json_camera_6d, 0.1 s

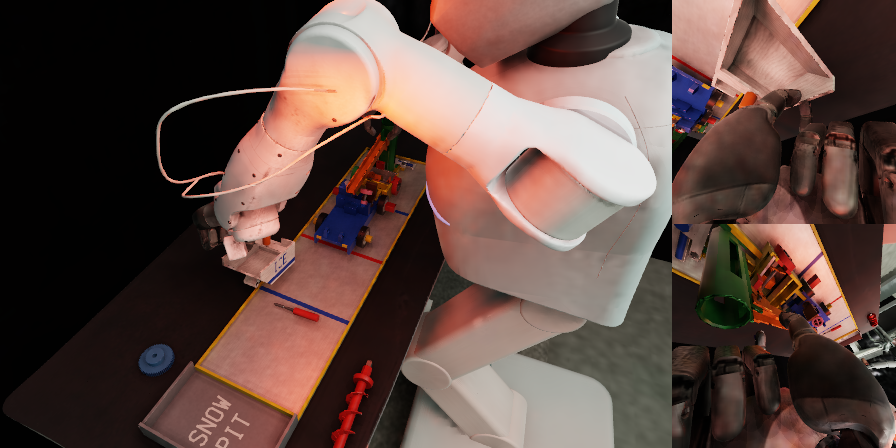R 116 -227 1130, -10 82 56, 88 34 -34, 33, tips -54 -72 198, -51 -113 198, -28 -77 96, -8 -81 90, 9 -89 81. L -204 52 934, 0 75 66, -90 -29 33, 2, tips -46 88 188, -46 97 189, -29 79 95, -10 81 92, 9 87 82. Camera 765, 0 -73 -68
{"right": {"position": [0.116, -0.227, 1.130], "rotation": [0.468, -0.456, 0.757, 0.878, 0.338, -0.339], "gripper": 0.033, "thumb": [-0.054, -0.072, 0.198], "index": [-0.051, -0.113, 0.198], "middle": [-0.028, -0.077, 0.096], "ring": [-0.008, -0.081, 0.090], "little": [0.009, -0.089, 0.081]}, "left": {"position": [-0.204, 0.052, 0.934], "rotation": [-0.439, 0.593, -0.675, -0.899, -0.292, 0.327], "gripper": 0.002, "thumb": [-0.046, 0.088, 0.188], "index": [-0.046, 0.097, 0.189], "middle": [-0.029, 0.079, 0.095], "ring": [-0.010, 0.081, 0.092], "little": [0.009, 0.087, 0.082]}}

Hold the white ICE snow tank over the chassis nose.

{"right": {"position": [0.116, -0.227, 1.130], "rotation": [0.467, -0.455, 0.758, 0.878, 0.338, -0.339], "gripper": 0.035, "thumb": [-0.054, -0.072, 0.198], "index": [-0.050, -0.112, 0.198], "middle": [-0.028, -0.077, 0.096], "ring": [-0.008, -0.081, 0.090], "little": [0.009, -0.089, 0.081]}, "left": {"position": [-0.156, 0.021, 0.951], "rotation": [-0.522, 0.567, -0.638, -0.853, -0.367, 0.372], "gripper": 0.000, "thumb": [-0.045, 0.088, 0.188], "index": [-0.046, 0.097, 0.189], "middle": [-0.029, 0.079, 0.095], "ring": [-0.010, 0.081, 0.092], "little": [0.009, 0.088, 0.082]}}
